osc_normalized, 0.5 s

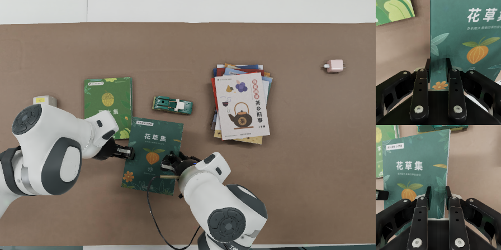R 443 45 110, 36 31 -88, -8 -93 -36, 26. L 444 200 95, -23 -34 -91, -11 -92 37, 26. Camera 455 11 861, 11 0 -99, -1 -100 0

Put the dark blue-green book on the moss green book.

[0.251, 0.264, -0.005, 0.004, -0.017, 0.056, 0.40, 0.229, 0.245, -0.007, -0.011, 0.000, 0.057, 0.40]
